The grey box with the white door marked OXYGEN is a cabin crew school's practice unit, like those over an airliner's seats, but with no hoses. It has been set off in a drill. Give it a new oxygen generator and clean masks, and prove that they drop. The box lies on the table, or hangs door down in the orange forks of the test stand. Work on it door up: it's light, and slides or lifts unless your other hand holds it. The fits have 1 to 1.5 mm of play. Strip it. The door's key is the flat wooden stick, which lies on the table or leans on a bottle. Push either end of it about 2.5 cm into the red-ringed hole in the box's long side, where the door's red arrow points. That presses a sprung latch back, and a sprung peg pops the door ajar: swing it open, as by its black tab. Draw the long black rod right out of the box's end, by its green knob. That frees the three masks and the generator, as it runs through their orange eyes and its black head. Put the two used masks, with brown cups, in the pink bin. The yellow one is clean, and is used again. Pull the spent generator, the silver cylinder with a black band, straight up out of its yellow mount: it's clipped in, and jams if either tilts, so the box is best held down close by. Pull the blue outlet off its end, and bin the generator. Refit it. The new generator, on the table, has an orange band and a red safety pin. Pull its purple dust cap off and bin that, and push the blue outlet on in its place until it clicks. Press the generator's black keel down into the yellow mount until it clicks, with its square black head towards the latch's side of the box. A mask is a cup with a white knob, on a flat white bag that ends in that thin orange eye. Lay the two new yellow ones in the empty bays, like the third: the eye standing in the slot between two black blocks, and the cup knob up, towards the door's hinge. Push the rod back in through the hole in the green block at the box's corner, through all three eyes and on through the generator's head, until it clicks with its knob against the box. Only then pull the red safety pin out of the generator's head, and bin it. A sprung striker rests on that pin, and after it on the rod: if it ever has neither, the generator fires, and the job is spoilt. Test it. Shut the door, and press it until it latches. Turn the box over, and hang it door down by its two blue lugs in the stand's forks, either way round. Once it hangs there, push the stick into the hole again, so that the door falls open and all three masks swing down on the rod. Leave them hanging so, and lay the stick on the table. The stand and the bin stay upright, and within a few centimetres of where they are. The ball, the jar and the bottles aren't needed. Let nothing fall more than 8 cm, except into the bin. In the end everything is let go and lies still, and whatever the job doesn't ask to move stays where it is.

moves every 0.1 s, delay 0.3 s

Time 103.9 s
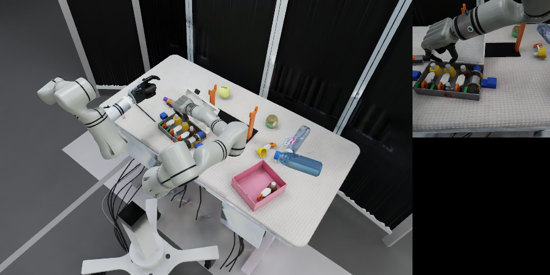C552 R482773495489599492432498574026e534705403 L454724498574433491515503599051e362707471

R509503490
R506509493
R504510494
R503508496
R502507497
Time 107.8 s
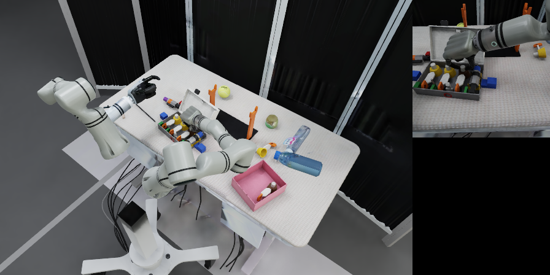C552 R491781486491599492433500574016e539711392 L454724498574433491515503599051e362707471

R525471483500503499490
R526481481501504500490
R527489477500505501490
R528488478500505502490
R528487479500504502490
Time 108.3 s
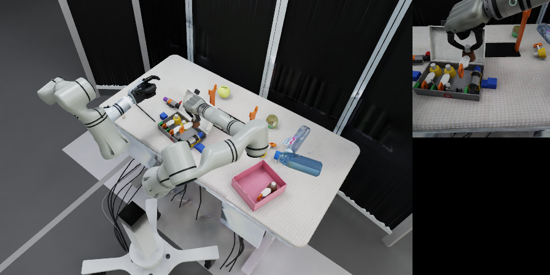C552 R497761481490599494435499576016e549689389 L454724498574433491515503599051e362707471

R528489478500504501490
R527491477500504501490
R528491476500504501490
R528492476500504501490
R527494476501504501490
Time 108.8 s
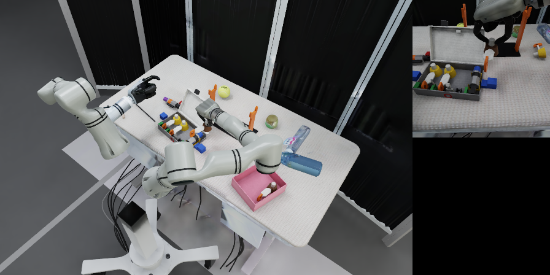C552 R511755469487599494441497581016e555687372 L454724498574433491515503599051e362707471

R527496476500504501490
R527497476500504502490
R527499476500504502490e492516466
R528502475500505502490
R528503476500505501490
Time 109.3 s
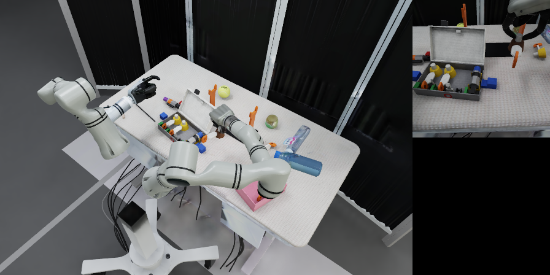C552 R525752457486599496446496584016e555690354 L454724498574433491515503599051e362707471

R527504476500505502490
R526506477500504502490
R525507477500504503490
R525508477501504503490
R525510477501504502490
